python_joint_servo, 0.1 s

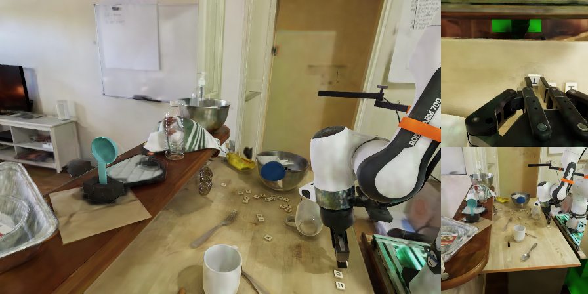R joints 4 -12 -8 -173 -3 147 -1, 228 -11 24, -27 2 -96, 0 100 2, 17. Camera 408 570 497, 25 -91 -34, -96 -28 5
arm.servo_j([0.069, -0.213, -0.143, -3.025, -0.057, 2.562, -0.021])
arm.gripper.move(0.017)

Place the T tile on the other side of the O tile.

arm.servo_j([0.053, -0.176, -0.139, -3.002, -0.085, 2.600, 0.003])
arm.gripper.move(0.000)
